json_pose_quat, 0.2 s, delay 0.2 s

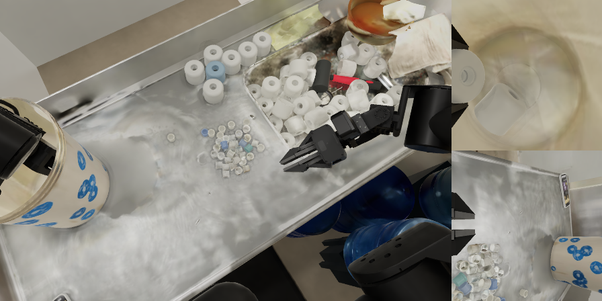R 256 -299 233, 17 85 -50, 98 -19 0, 12. L 524 142 222, -4 -12 -99, 89 44 -9, 55. Camera 170 -73 880, 28 -17 -94, -52 -85 0
{"right": {"position": [0.256, -0.299, 0.233], "rotation": [0.319, -0.669, -0.549, -0.386], "gripper": 0.012}, "left": {"position": [0.524, 0.142, 0.222], "rotation": [0.012, 0.524, 0.849, -0.062], "gripper": 0.055}}

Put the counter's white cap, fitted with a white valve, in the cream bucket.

{"right": {"gripper": 0.011}, "left": {"position": [0.519, 0.138, 0.203], "rotation": [0.008, 0.533, 0.842, -0.081], "gripper": 0.040}}
